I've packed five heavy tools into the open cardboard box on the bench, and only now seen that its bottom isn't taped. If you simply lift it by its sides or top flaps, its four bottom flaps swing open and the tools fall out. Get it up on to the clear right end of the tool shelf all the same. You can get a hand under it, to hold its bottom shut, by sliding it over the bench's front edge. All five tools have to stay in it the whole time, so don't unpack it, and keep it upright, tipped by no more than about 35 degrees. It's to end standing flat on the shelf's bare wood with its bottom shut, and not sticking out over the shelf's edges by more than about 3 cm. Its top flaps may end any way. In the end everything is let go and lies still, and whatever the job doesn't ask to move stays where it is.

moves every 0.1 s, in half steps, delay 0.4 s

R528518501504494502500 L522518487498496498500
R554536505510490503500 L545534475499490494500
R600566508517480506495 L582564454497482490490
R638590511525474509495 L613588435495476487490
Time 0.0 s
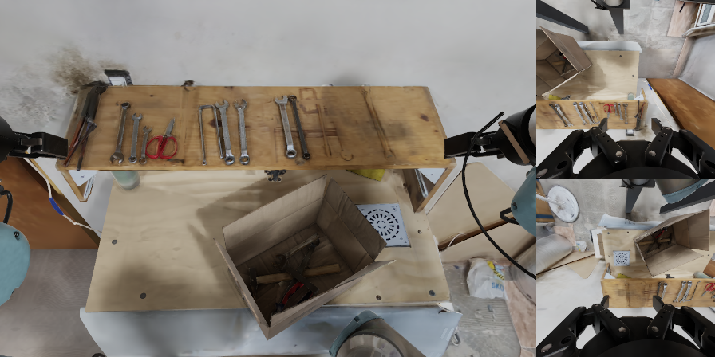C556 R590626349496588548400498495088 L408626344497588548400499496087

R666608512531468510491 L636608422496470483483
R686620513533464512491 L652620414494468483483
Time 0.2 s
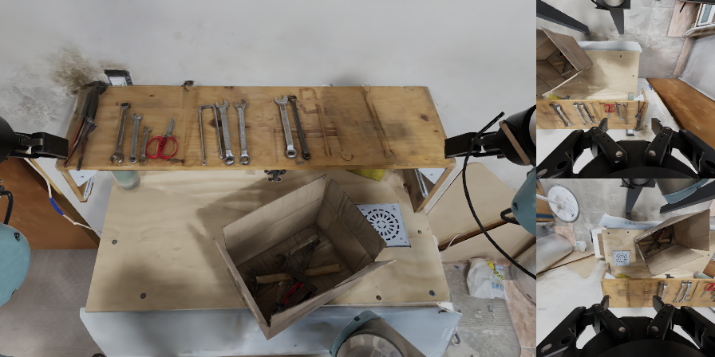C556 R591627350496588548400498495088 L409626343497588548400499496087

R696624512535464512491 L658626410494466481482
R700626510537462513493 L662628409494464481487
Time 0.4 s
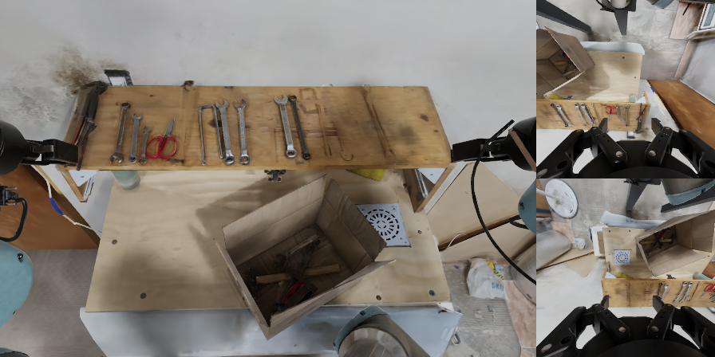C556 R596630350493586550400497491088 L413629341497588547400501492087

R702628511537462513492 L662630407496464481483
R702630511539462513493 L665630405496464481487
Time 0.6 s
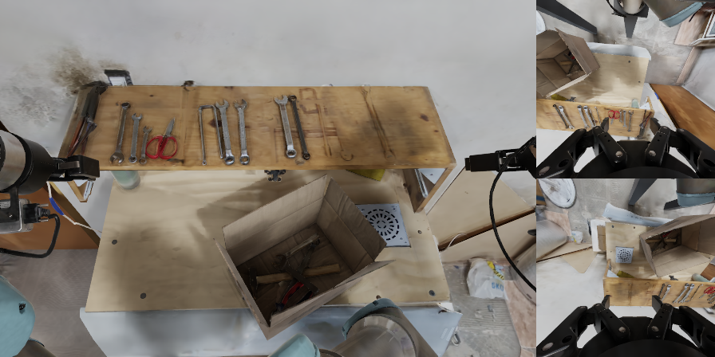C556 R605636351487583554401495484084 L421635336497589546401504486080

R700632510539464513492 L664632407496464481484
R700634510539464513493 L666634409496464481487
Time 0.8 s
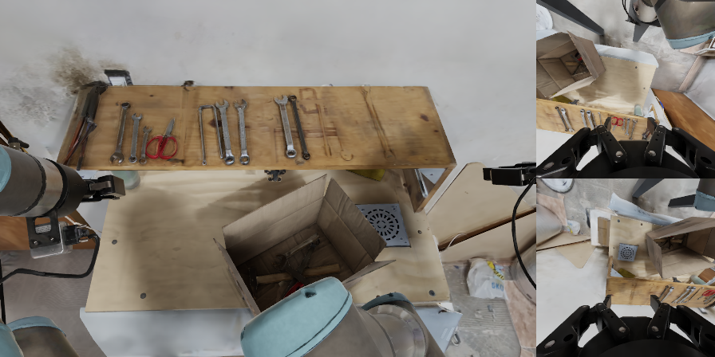C556 R617644352481579558403494476079 L431643331498590544402508479072

R692644509539466513492 L667638420496468483486
R687654507541466513494 L670640430496470483490
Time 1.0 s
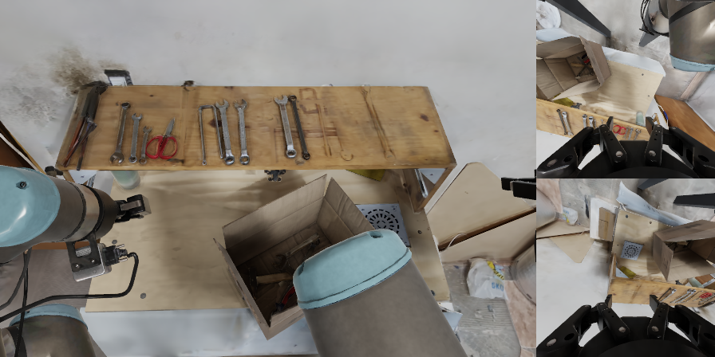C556 R629651353473574562406493468076 L441651325498590543405511472066

R669670504542470515494 L667646456497478488491
R655684503544474517494 L664650476497484492494
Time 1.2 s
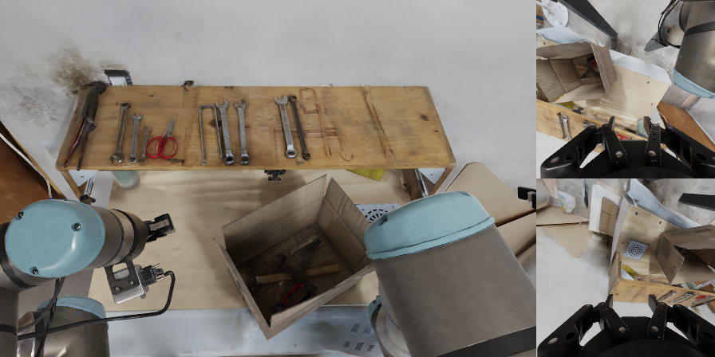C556 R641659354466568565409494460073 L451659320499591542408515465059

R629700500544480521495 L640634495498490496500
R609712497545484524500 L618618506498494498500
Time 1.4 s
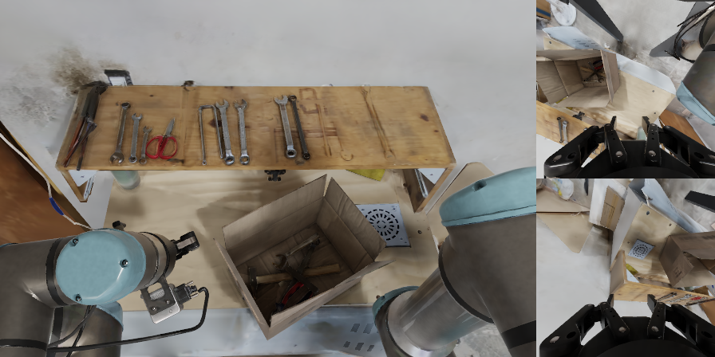C556 R652667354459561568412495452070 L462667315499591541411518458053

R581724494545490526500 L580584508
R558732489545496528500 L547554508
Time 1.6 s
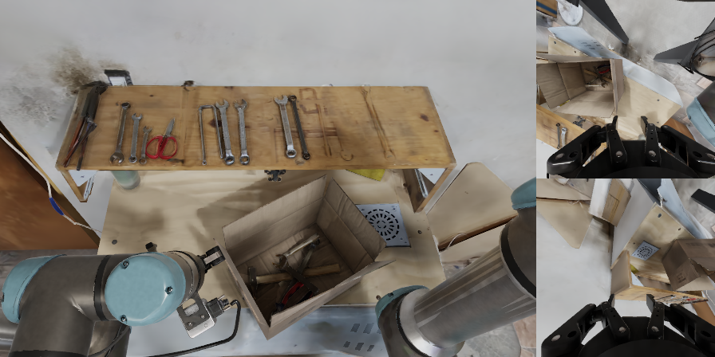C556 R663677355453554570416496446066 L472675312500592540414520453048

R536736486545500530500 L526530505
R518740484545504530500 L512516503
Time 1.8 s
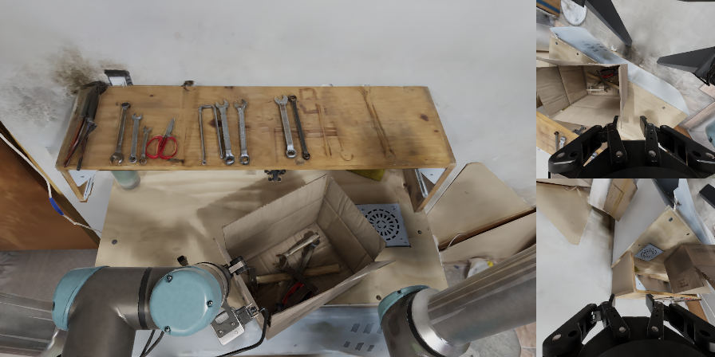C556 R671688355447546572419498442065 L481684311500592540415521451046

R508740485543506531500 L506508503
R500742484543508531500 L502504500
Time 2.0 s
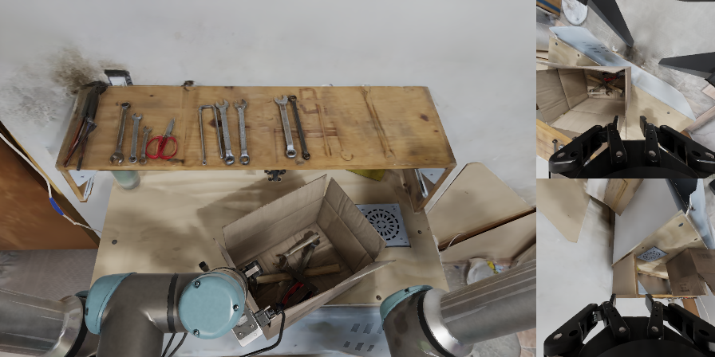C556 R678705354442533575421499439062 L488690312500592540416521450046

R498740484543508531500
R496740483543508531500
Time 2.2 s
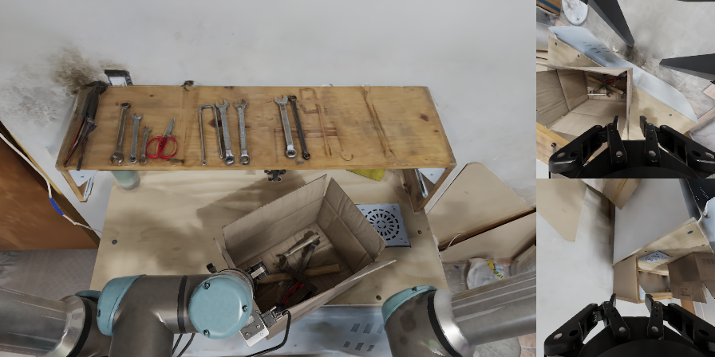C556 R680715354441525577421500439062 L489692312500592540416521450046

R496714483537506529500
R494690485533506524500
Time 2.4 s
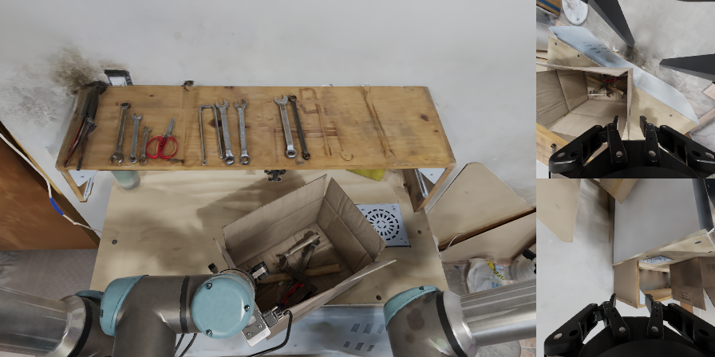C556 R680730353440514579420500439062 L489692312500592540416521450046

R493634489522504517500
R495586491515504512500
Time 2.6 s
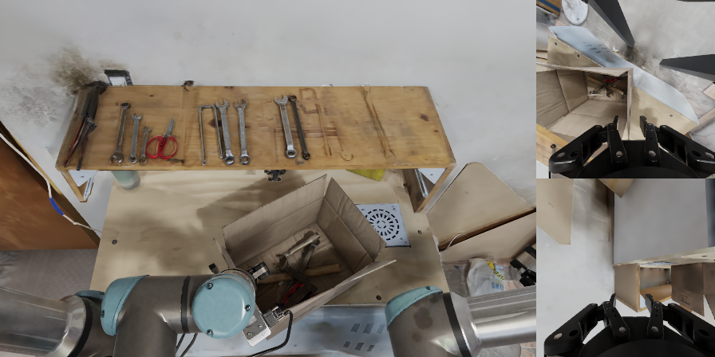C556 R681744352441503580420500441062 L489692312500592539416521450046

R497548496507502507500
R498524498
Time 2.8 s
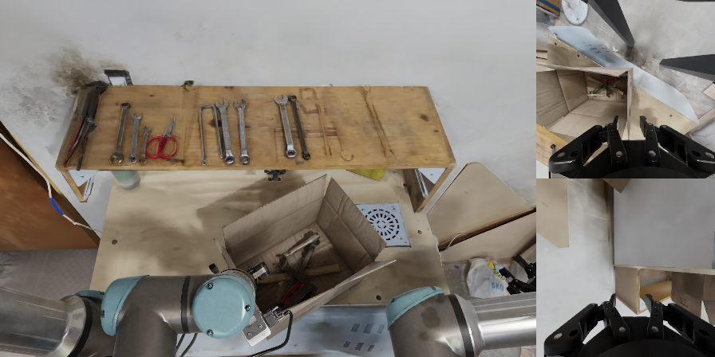C556 R681757351442493581419500442062 L489692312500592539416521450046

R498512498
R498506498
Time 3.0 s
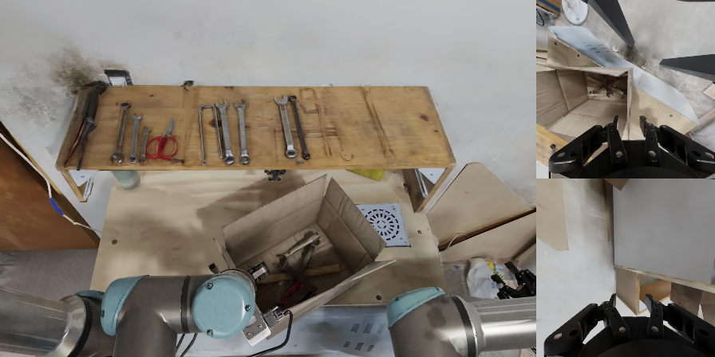C556 R680767350443486581418500443062 L489692312499592539416521450046

R500504498
hold
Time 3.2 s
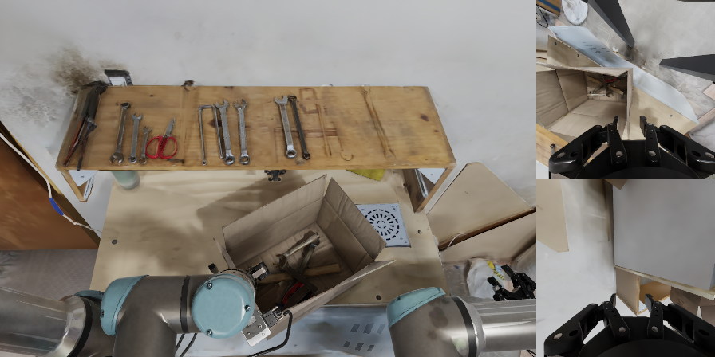C556 R680770350444483581418500443062 L489692312499592539416521450046

hold
hold
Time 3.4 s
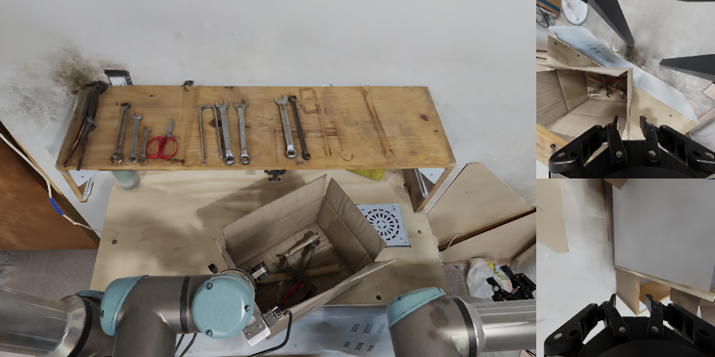C556 R680771350444483581418500443062 L489692312499592539416521450046

hold
hold
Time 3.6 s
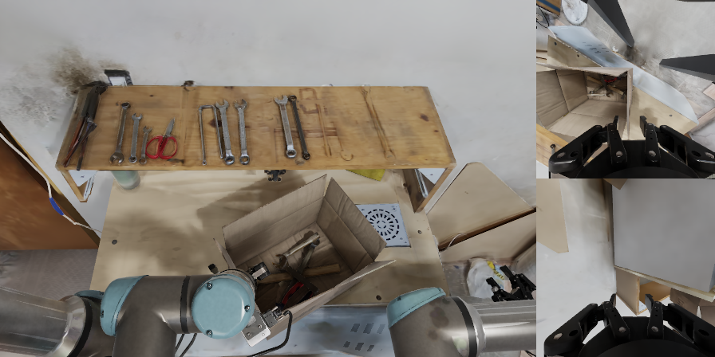C556 R680771350444483581418499443062 L489692312499592539416521450046

L501518508
L502534516
L501560526502500498500
L500578534
L499592538
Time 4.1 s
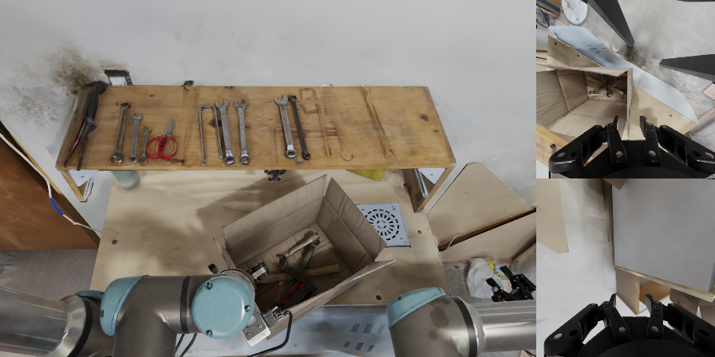C556 R680771350444483581418499443062 L489692312500592539416521450046

L499598542
L499592540502498498500
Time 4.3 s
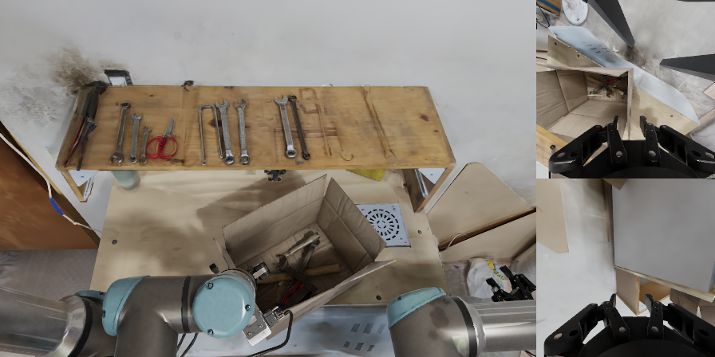C556 R680771350444483581418499443062 L490694313500592539416521450046

L498584536
L497560526500498498460
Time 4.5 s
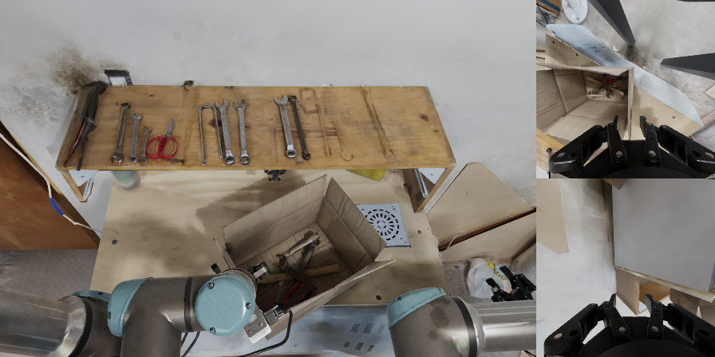C556 R680771350444483581418499443062 L490698315500592540416522450046

L498538518500500498460
L497520510500500500460
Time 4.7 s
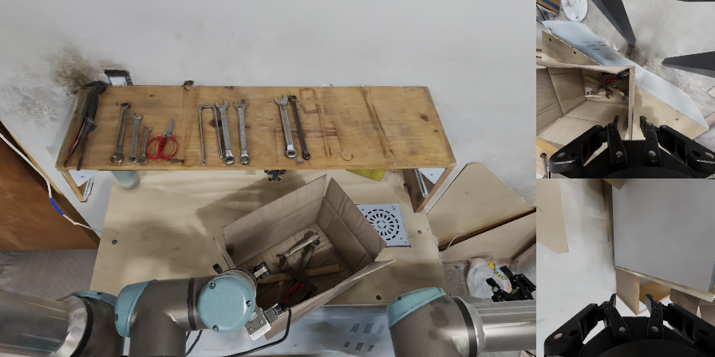C556 R680771350444483581418499443062 L490704317500592540416522450046

L498508504
L498504502500500500462
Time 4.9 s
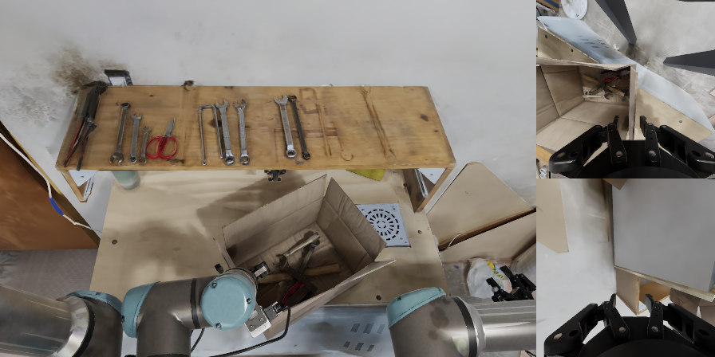C556 R680771350444483581418499443062 L490709319501591540416523450046

L498502500500500500476
L498502500500500500491
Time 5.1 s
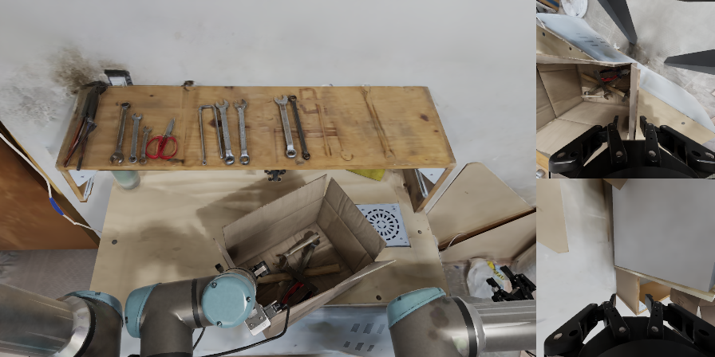C556 R680771350444483581418499443062 L490712320501591541416523450042

L498502500500500500494
hold
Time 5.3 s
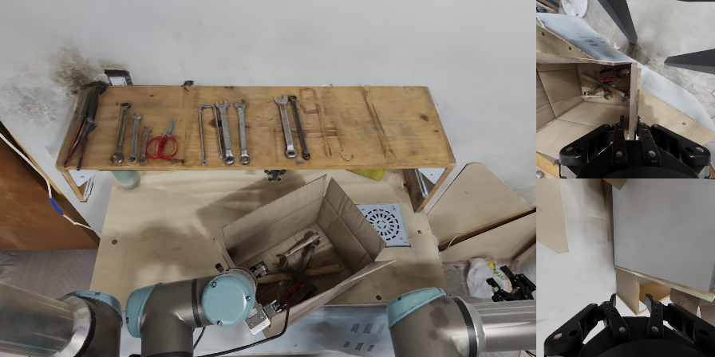C556 R680771350444483581418499443062 L490712321501591541416523450016

hold
hold
